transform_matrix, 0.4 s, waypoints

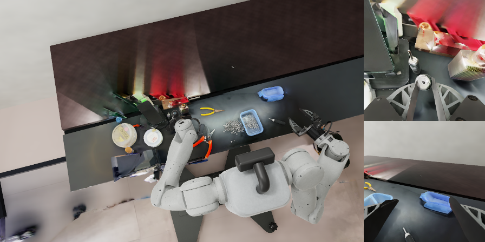R 255 -413 162, 90 34 -26, 35 -94 -2, 82. L 417 203 67, 53 13 -84, 24 -97 0, 20. Camera 47 249 1413, 25 -6 -97, -25 -97 0
right matrix: 0.251 0.347 0.904 0.255 0.077 -0.938 0.338 -0.413 0.965 -0.015 -0.263 0.162; gripper: 0.082
left matrix: 0.815 0.239 0.527 0.417 0.198 -0.971 0.133 0.203 0.544 -0.004 -0.839 0.067; gripper: 0.020

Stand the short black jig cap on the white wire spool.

left matrix: 0.819 -0.206 0.535 0.389 -0.171 -0.979 -0.115 0.263 0.547 0.003 -0.837 0.067; gripper: 0.009
